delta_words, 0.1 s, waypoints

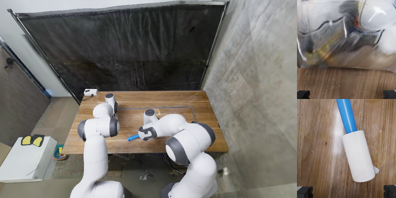R 19 1041 502, 0 100 0, -14 0 99, 78. L -319 1115 719, 1 100 0, -28 0 96, 78. Camera 1165, 1 77 64, 100 -2 0

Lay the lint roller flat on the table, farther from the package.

R left 22 down 23 away 9 ccw 9 L left 5 up 25 near 2 tipaway 0
